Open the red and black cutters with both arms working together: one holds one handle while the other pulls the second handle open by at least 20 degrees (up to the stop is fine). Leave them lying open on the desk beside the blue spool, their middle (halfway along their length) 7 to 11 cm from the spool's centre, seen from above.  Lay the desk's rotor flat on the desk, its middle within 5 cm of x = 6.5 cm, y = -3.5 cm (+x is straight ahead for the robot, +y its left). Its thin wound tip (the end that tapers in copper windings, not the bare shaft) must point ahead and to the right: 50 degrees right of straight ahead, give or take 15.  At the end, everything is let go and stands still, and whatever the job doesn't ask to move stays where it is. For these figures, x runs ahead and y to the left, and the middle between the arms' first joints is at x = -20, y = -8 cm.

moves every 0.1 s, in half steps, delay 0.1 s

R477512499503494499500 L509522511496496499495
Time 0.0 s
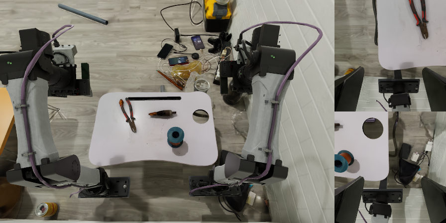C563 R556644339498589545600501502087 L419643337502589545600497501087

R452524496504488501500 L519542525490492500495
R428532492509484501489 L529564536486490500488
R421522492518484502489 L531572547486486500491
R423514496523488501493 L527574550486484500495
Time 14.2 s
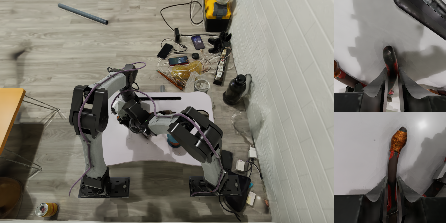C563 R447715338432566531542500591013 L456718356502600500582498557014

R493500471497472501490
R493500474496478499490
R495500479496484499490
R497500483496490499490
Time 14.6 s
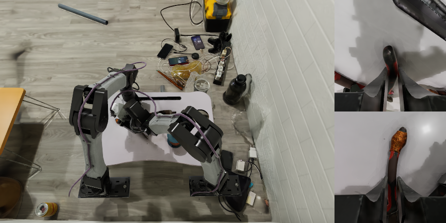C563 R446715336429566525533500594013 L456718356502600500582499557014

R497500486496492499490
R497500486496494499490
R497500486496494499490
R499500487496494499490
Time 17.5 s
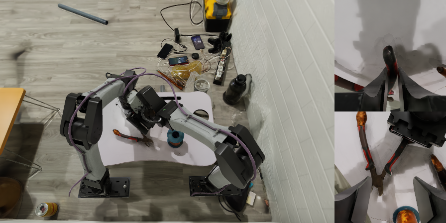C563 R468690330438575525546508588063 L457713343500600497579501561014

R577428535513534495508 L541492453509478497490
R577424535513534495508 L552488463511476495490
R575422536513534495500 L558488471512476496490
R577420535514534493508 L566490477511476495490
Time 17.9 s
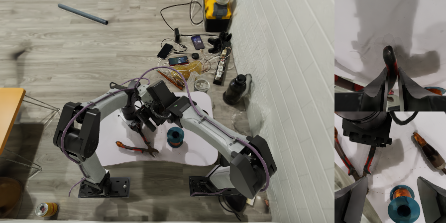C563 R480683332446578532559508580075 L461713330499600496574504567014

R579422534513534492507 L576490481511474495490
R579426529513532492500 L577492487509474494490
R570434528512528493505 L577494489509474494490
R558444525513522495505 L569496494509476494490
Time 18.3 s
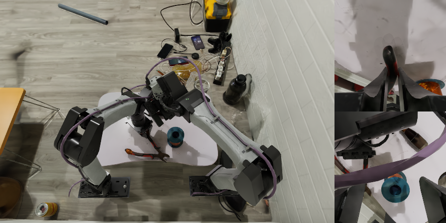C563 R492674333455581538572507569083 L472713323498600497568503573014

R542448531517520497500 L567496494509478494490
R534454532518516498500 L560496497506482494490
R521454543522514500500 L553498500506486494490
R509456554528514502500 L545504501506492494490
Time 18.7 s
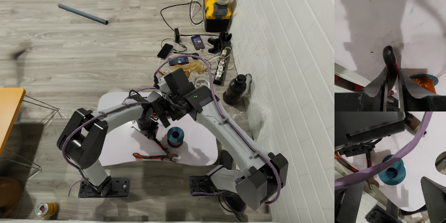C563 R500671330461585535576508564086 L479713321498600498560502580014

R498458557529510503500 L541510504504496493490
R495468550527506503500 L533516508504496493490
R495470547527504503500 L527520511504496493490
R493470546527504503500 L524520507
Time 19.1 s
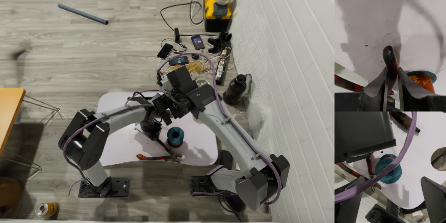C563 R502669332463585538579507561086 L482713320499600500558500581014

R491470545527504503500 L520522506
R493472543524504504500 L516522508
R493474536519502503500 L515524510
R494478527517500504500 L513522509
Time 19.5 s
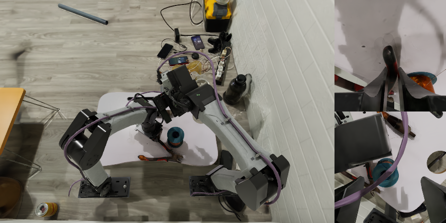C563 R502668335464583543580504560086 L483715320499600501558499581014

R493484517512500503500 L513518509
R497492508506498502500 L513514509
R499496502 L513512509
L513512509
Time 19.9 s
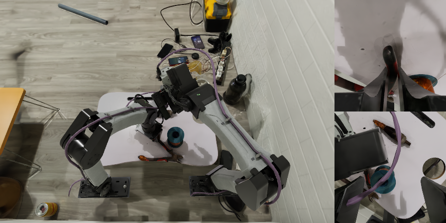C563 R501666338463579548580502560086 L483716320500600501558499581014

R501498496 L513510506
R501498496 L511504505
L509500504
L508498503
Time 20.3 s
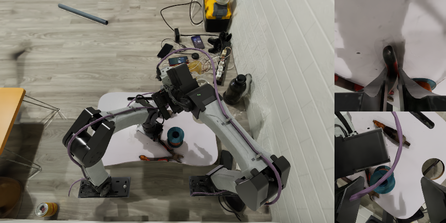C563 R501666338463579548580501560086 L484718320500600501558499582014

L508498503
L507498504
L505498503
L503500502
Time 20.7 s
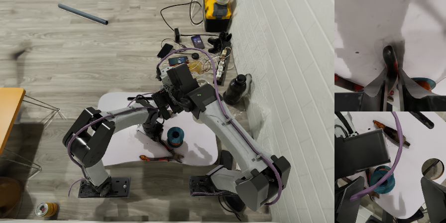C563 R501666338462579548580501560086 L484718320500600501558499582014

L503498502
L503498502
hold
hold
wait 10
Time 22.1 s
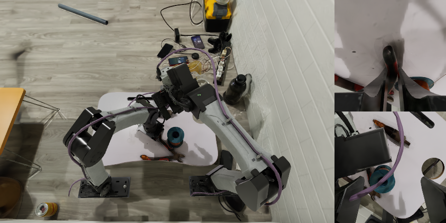C563 R501666337463579548580501560086 L485718321501600502558498582014

R517508521497496498500 L497498498499500502517
R532516541493490496500 L498496499499500502517
R543526561490484493500 L497498498499500502515
R545542566485476490500 L493500496
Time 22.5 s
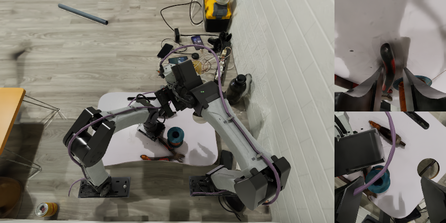C563 R505665341463579548580500560086 L486717322502600503558497582029

R541550561482470490500 L491502492
R523540537486474493500 L491502492
R510544531484466492492 L493478493
R503552531478460485492 L494454494
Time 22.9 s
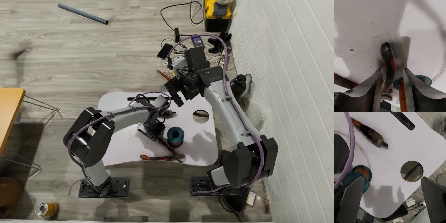C563 R512669352464584541575499566085 L485717321501600502558498582030

R490560529476458482491 L482428498500498500505
R486568517473460479495 L472410503501494498505
R485560494475466480500 L466414501502494497500
R477552487476468482495 L443428502501488498512
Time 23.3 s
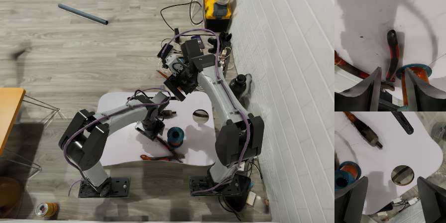C563 R512674358465589529562499578075 L484709321500600501557499582034

R468552483477468480500 L423444499500486500512
R468556483477472477500 L419452498500484500507
R469562482477472473500 L415456493500486500512
R471564478479474471500 L410464487497486501512
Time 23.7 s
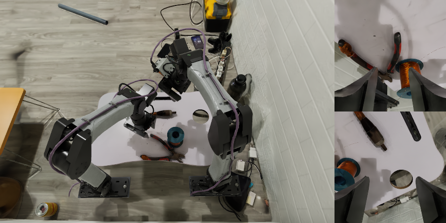C563 R505678359468593519549499587071 L474699323501600503549497587048

R474560478480476469500 L412470484496488502507
R475560476480474469492 L412472484496486502512
R474560478481474468492 L412470484497488501512
R480560477481474468495 L415472483497488501507
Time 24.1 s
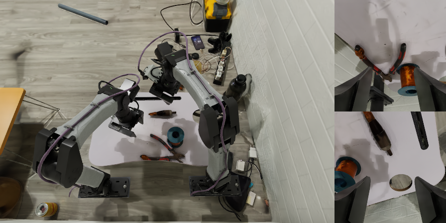C563 R498683357475596511537499593065 L462694324501600502539497592065

R481564475482474466495 L413472482497488501512
R484566474483474464495 L416472482497490501512
R485564476485474466500 L421470485497490501507
R497554479486482471500 L447476489
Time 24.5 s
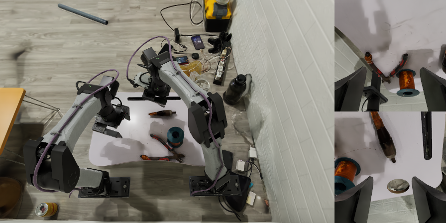C563 R491689356484599505524499597059 L448690323500600501529499596080

R503558481486480474500 L458474494503498499507
R507560483488478475500 L463474497506498499507
R502564482488476475500 L460472499507496500505
R499566480490476476500 L464472500507498500500
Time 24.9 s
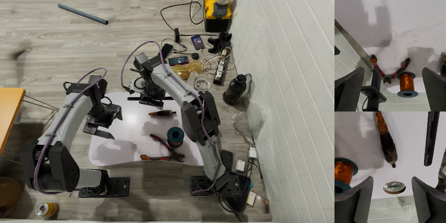C563 R488693355491600503514499599059 L441689322500600498525502597086

R504562483489480481500 L477478499507500500500
R511558488490484483500 L486482500506502499500
R516562491491486484500 L491484499506502499500
R517568490491488484500 L493486500507502500500
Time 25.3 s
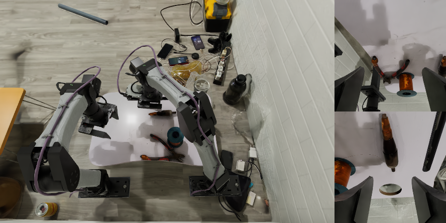C563 R487695354494600502505498600059 L438687322500600498524501597086

R518570488491488484500 L493486503507500500500
R515568488490486486500 L493486503507500500500
R512560489492490487500 L493488503
R512552489492492487500 L496492502
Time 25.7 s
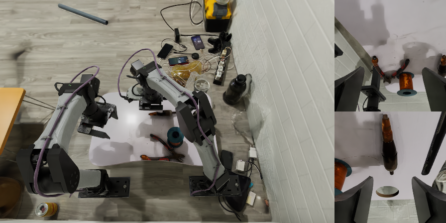C563 R487699354495600502500498600059 L438686322500600500524500597086

R513550487492496487500
R515548486490496486500
R516548484490496486500
R516548484490496486500
